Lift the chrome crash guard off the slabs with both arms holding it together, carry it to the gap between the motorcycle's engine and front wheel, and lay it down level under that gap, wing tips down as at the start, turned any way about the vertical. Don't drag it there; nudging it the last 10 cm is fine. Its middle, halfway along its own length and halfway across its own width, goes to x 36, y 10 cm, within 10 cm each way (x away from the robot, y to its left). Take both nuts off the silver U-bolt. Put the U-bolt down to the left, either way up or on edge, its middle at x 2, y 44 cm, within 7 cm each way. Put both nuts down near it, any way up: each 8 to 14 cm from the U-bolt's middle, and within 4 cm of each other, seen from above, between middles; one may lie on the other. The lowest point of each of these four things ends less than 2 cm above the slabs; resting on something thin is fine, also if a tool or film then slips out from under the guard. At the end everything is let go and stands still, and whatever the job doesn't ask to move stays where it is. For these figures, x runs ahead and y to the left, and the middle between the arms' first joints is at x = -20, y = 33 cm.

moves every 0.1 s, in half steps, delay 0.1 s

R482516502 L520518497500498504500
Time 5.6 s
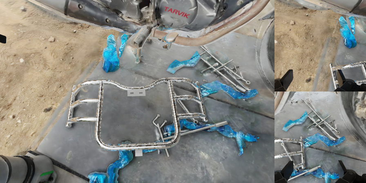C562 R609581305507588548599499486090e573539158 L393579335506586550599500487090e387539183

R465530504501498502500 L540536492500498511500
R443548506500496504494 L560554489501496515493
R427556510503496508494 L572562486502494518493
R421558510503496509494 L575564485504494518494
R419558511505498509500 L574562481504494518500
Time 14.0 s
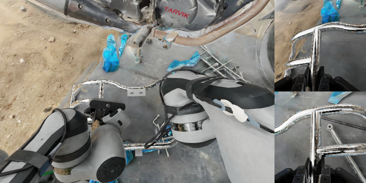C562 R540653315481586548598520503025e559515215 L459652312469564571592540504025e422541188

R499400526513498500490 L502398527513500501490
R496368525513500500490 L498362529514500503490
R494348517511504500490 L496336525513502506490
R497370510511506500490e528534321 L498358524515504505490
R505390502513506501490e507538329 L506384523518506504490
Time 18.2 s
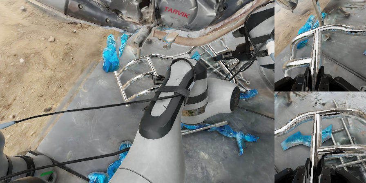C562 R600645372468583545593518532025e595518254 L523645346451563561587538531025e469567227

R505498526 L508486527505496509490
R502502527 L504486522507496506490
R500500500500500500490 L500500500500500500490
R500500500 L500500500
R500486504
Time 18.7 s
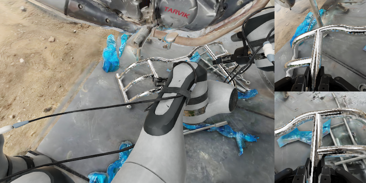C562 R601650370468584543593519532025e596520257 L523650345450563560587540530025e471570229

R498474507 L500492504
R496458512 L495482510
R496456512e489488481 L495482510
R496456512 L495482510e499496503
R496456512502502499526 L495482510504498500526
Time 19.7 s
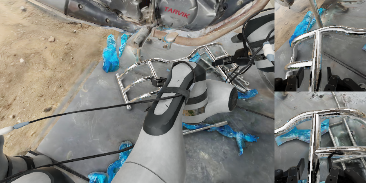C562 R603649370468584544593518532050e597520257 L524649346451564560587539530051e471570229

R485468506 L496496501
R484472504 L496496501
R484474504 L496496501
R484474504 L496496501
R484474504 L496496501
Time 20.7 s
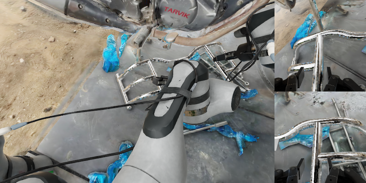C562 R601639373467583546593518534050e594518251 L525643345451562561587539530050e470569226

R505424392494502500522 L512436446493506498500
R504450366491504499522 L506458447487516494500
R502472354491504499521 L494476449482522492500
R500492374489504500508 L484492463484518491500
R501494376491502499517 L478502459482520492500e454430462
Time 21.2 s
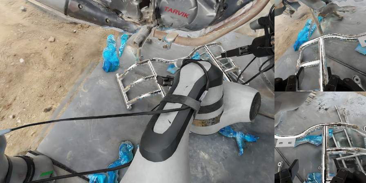C562 R601625360467582547592518534072e588512235 L528634337458564564590538521050e466563219

R502492378491502499518 L477508455482522492500
R503490371491502499517 L479510448481526490500
R503492388493502498500 L483512453481522490500
R503498411493504498500 L479516437479528489506
R504506435494504500500 L477518427474534486506
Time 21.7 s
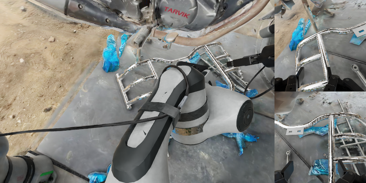C562 R601621346467583546592518534089e582510223 L526633331469569566593536506050e457554211

R503514452494504500500 L474518414471540485508
R505518462492504501500 L470522402467544485500
R506518466492504501500 L469524394465546485505
R507516467492502501500 L470528390464548483500
R507516467494502500500 L472532389464548483505
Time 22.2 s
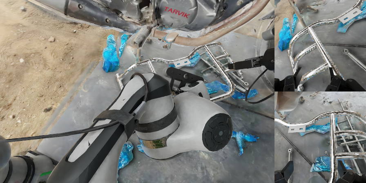C562 R601621344468583546593517534089e580510219 L523631318492577563593528478061e442540206

R507516467494502500500 L471534387463550486500
R507516467494504500500 L474538390464550488500
R508516469494504500500 L480542394464550488500e400402586
R508516469494504500500 L487548402464552488500
R507516467494504500500 L495554410465552487500
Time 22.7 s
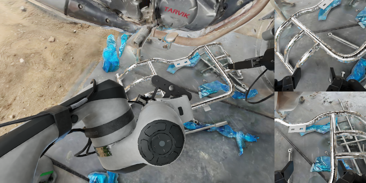C562 R601621344468583546593517534089e580510219 L518632305515584552585516449063e426525211

R507516467494504500500 L503566422468544488505
R508516469494504500500 L512576429471536490505
R508516469494504500500 L524586450476524494505
R508516469494504500500 L531568463483516495500
R507516467494504500500 L542568482488510496500
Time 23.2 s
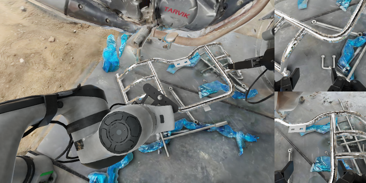C562 R601621344468583546593517534089e580510219 L516644298526589538575507434068e423519224

R508516469494504500500 L550566492490508495500
R506514470494502500500 L559570499492508496500
R506510475 L562566505494508496500
R504508477 L560554508496506495500
R504508477 L556546507498506494500
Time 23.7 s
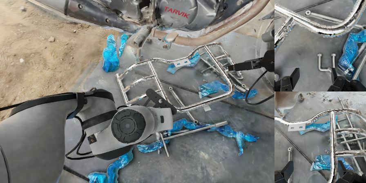C562 R601622343468583545593518533089e580510219 L519658301526590534573504432068e434522234

R504508477 L551540500500504494500
R504508477 L549534495502504493500
R503506480 L548528491502504493500
R503502484 L549520488502504493500
R501498491 L549516488500504494500
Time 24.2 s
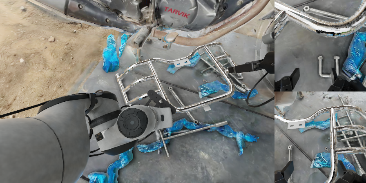C562 R602624341468584544593519532089e580510219 L520665303525591534573505432068e441526238

R499496496 L549512488499504492500
L549510488499504492500
L547510489499504492500
L546504487499504492500
L546498485499504492500
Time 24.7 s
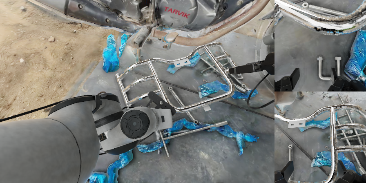C562 R602623340468584544593519532089e580510217 L521669304524591534573506432068e445528239

L547494483498504490500
L546492481498504490500
L546490481498504490500
L544490481498504490500
L544490481498504490500
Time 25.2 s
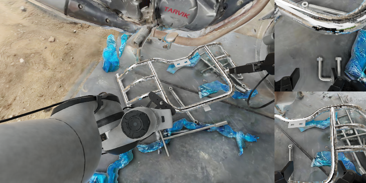C562 R602623340468584544593519532089e580510217 L521670304525591534573506432068e445529239

L544490481498504490500
L542490482499504492500
L542490482499504492500
L542490482499504492500
L542490482499504492500
L542490482499504492500
L542490482499504492500
L539492484499504492500
L526496490498502494500
L514500497
L505500502
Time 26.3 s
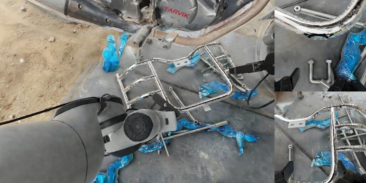C562 R602623340468584544593519532089e579510217 L526669302528590533572503431068e446529239

L503498503
L504498500
L504498499
L504498499
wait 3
L504502494
L505506490
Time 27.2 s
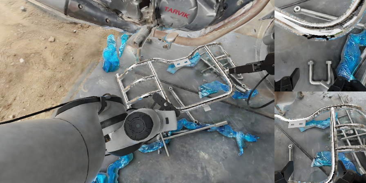C562 R601623340468584544593519532089e579510217 L527669302529590533572503431068e446529240

L506510487497500499500
L505512485
L505512490
L502508495
L504504499
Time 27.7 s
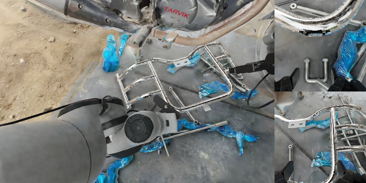C562 R601623340468584544593519532089e579510217 L527670300529590532572502430068e447529240

hold
hold
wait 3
L500508500
L499514498
L500520500
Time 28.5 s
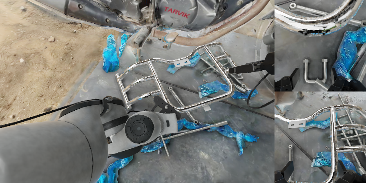C562 R601623340468584544593519532089e579510217 L528671300529590532572502431068e447530240

L500524500
L501522502
L503518501
L503512501
L499510498
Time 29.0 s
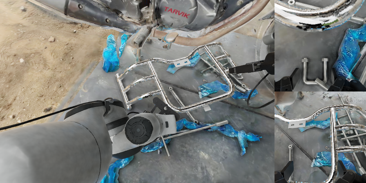C562 R601623340468584544593519532089e579510217 L528674300530590532572501431068e449532241

L497508499
L497508499
L497508499500500500489
L497508499500500500489
L497508499500500500489
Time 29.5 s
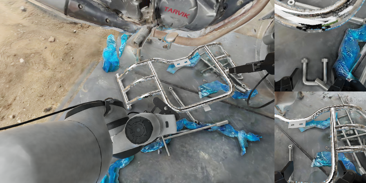C562 R601623340468584544593519532089e579510217 L529673300531589532572500431058e449532241

L491512499
L491510499
L493510498
L493510498
L493510498
L493510498
L493510498
L493510498499500503460
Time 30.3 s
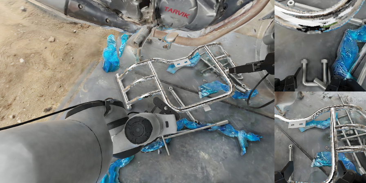C562 R601623340468584544593519532089e579510217 L529674300531590532572500431057e450532242

L493508498499500503460
L493508498499500503460
L489510498500498504460
L489510498500498504460
L489510498500498504460
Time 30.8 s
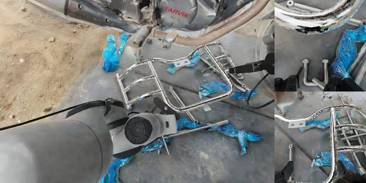C562 R601623340468584544593519532089e579510217 L529673300531589532572500431050e450532242

L489510498
L489510498
L489510498
L489510498
L485506501
L484504504
L476502511
L468500518
L459498528
L449498536
L443490525
L438480510500504504490
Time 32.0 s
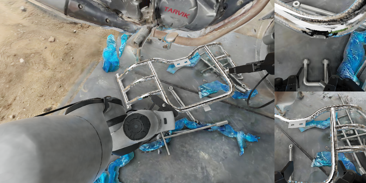C562 R601623340468584544593519532089e580510217 L526673305531589534574500433050e449532243

L431466491498506505490
L423452482498506505490
L437452479497506503490
L457452475496506501490
L475460473494508500490
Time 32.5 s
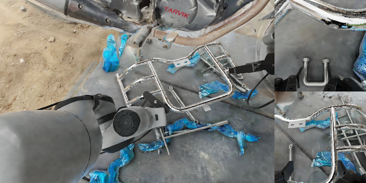C562 R601623340468584544593519532089e580510218 L518672306528589535575503433050e447529243

L485466478496508500490
L487470483496506500490
L487472483496506500490
L487472483496506500490
L487472483496506500490
L490470485496506500490
L490470485496506500490
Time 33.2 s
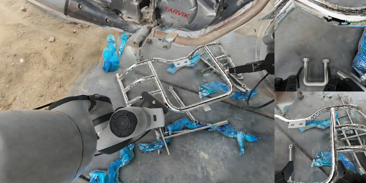C562 R601623340468584544593519532089e580510218 L517671305528589535574502433050e445528243

L492470484496506500490
L494472485496506500490
L494474485496506500490
L495476487496504500490
L495476487
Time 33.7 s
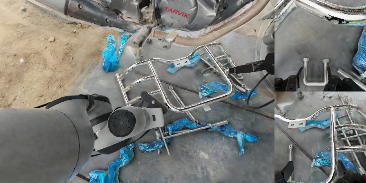C562 R601623340468584544593519532089e580510218 L516670305529590534574502432050e443527243

L497476486
L497476486
L497476486
L497476486
L497476486
L496476489
L497480491
L497486492
L499494496
hold
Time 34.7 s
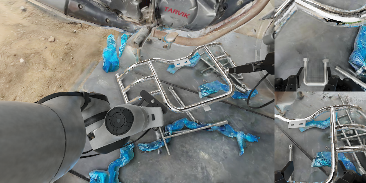C562 R601623340468584544593519532089e580510218 L516667304529590532573500432050e440524243

hold
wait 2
L475500496502490499490
L448500492500476500490
L422500484500462500490
L407500475499454498490
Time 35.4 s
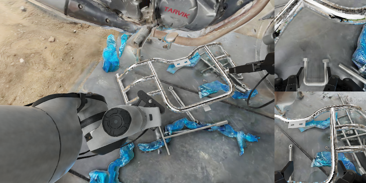C562 R601623340468584544593519532089e580510218 L510667304526590534577502437050e438524240

L425498476501462497490
L424498479501460497490
L419498489501456497490
L434496499503460497490
L430496500505458496490
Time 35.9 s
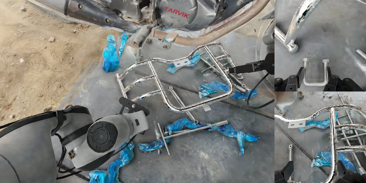C562 R601623340468584544593519532089e580510218 L494667297517591537590501456050e433522228

L423494501508456497490
L434494507510462498490
L436494511512460498490
L442494517515460499490
L444494523515462499490
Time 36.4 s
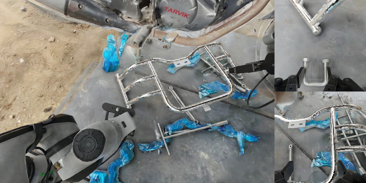C562 R601623340468584544593519532089e580510218 L481668293509593536597500477050e427521221

L464490528517472500490
L478498534518480498490e521538437
L490506536516486498490
L494512536516490498490
L497512539517494500490
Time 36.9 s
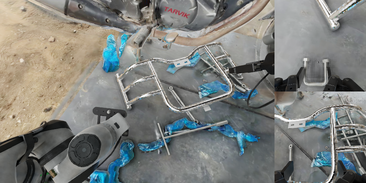C562 R601623340468584544593519532089e580510218 L475671291504593537599501488050e427523217

L501510542516494498490
L503510542516494498490
L506510538516494496490
L509506537516494496490
L505506532512494498490
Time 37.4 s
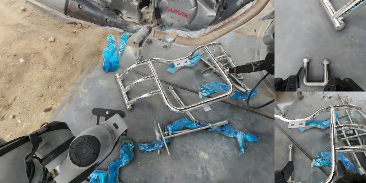C562 R601623340468584544593519532089e580510218 L474673293504592539599500488050e431524218

L504508528511494500490
L502508523511494500490
L501510521511496500490
L499510522511496500533
L499508520509494501533
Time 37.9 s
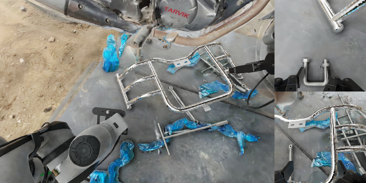C562 R601623340468584544593519532089e580510218 L475673294505592540599499488050e432524219

L497508520510494503533e527528469
L499506520510494503525
L502504523509494501512
L503502525511496500500
L505502524511496500500
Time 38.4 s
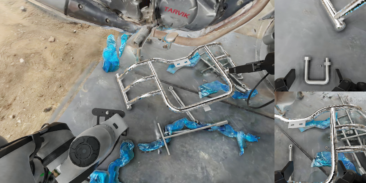C562 R601623340468584544593519532089e580510218 L474674294505592539599500489082e433524220

L505502526511496500500
L504500528511496500500
L504500528511496500500
L504500528511496500500
L504500528511496500500
L504500528511496500500
L504500528511496500500
L506500528511498502500
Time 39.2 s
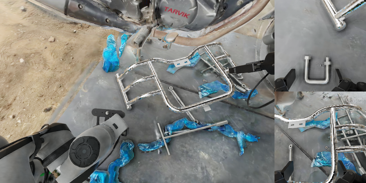C562 R601623340468584544593519532089e580510218 L474674294504592539600499491082e433525219

L505500524511500502500
L502500518510500503500
L500500513507500502500
L499498509
L498498507
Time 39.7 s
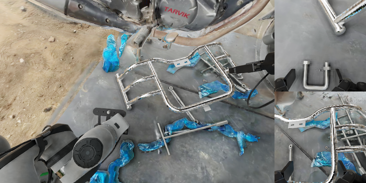C562 R601623340468584544593519532089e580510218 L475675296503590543600501491082e435527217

L500498504
L500498504
L500498504
L500498504
L500498504
L500498504
L500498504
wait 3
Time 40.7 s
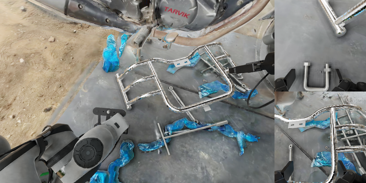C562 R601623340468584544593519532089e580510218 L475675297503590544600501491082e436528216

hold
hold
hold
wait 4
L499478503
L497456503
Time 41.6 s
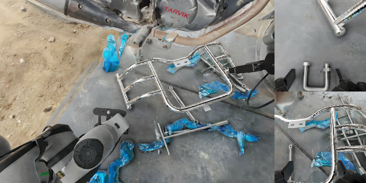C562 R601623340468584544593519532089e580510218 L475674297504590544600500491082e434528215

L491458503488502502486
L481470501476504505486
L473492502464506507466
L468508501454508508479
L475518490452508507481
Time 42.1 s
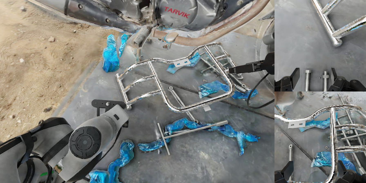C562 R601623340468584544593519532089e580510218 L474666302502592540600502491052e428524215

L485522482448508504476e473446629
L490522480449508502481
L492520484449510502480
L496518482460508500494
L499514481467508497500
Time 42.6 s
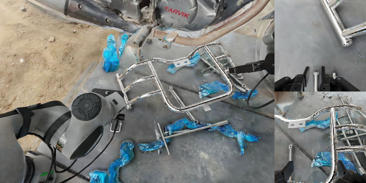C562 R601623340468584544593519532089e580510218 L470668304499598521599503489028e426519226

L504512477475506496500
L503510473480506497500e482484549
L504510475482506498500
L502508478485506499500
L501508478485506499500
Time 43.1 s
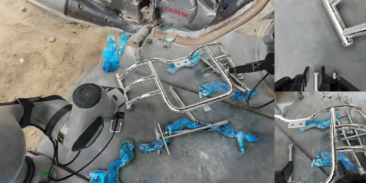C562 R601623340468584544593519532089e580510218 L471668304500599517599502488028e426518231

L501508478485506499500
L499508479485506499500
L499508479485504499500
L499508479485504499500
L499508481485504499500
L499508481487504499500
L499508481487504499500
L499508481487504499500
L499508481487504499500
L499508481487504499500
L500508483487504499500
L503506486489502498500
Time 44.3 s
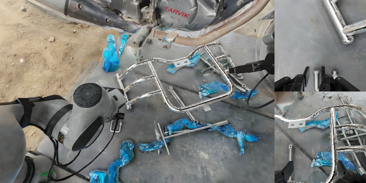C562 R601623340468584544593519532089e580510218 L470669302500599514599502487028e426518232

L505502492492502496500
L504502494495502498500
L502502495
hold
hold
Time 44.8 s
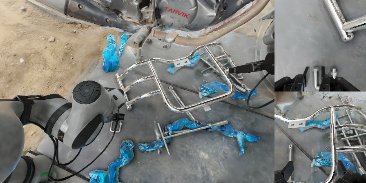C562 R601623340468584544593519532089e580510218 L471669301501599511599501487028e425517235

hold
L499512498497498499500
L499522496497494499500
L501528497
L504528500
L507522502
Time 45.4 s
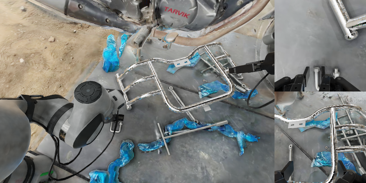C562 R601623340468584544593519532089e580510218 L470672301500600509599501488028e427517238

L505516502
L503510501
L501506502
hold
hold
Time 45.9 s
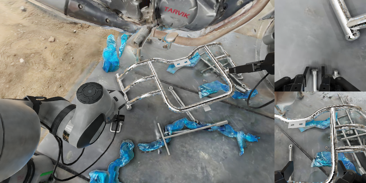C562 R601623340468584544593519532089e580510218 L471674301501600508599500488028e429518240

L501502502504498500494
L501502502504498500494
L499502503504498500494
hold
L498504501
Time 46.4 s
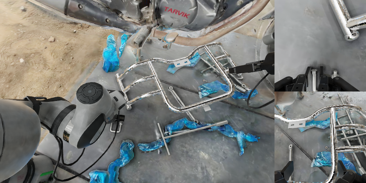C562 R601623340468584544593519532089e580510218 L471674301501600508599500489022e429518240

L498504501
L498504501
L497502503
L497502503
L495502504
L495504504504500500478
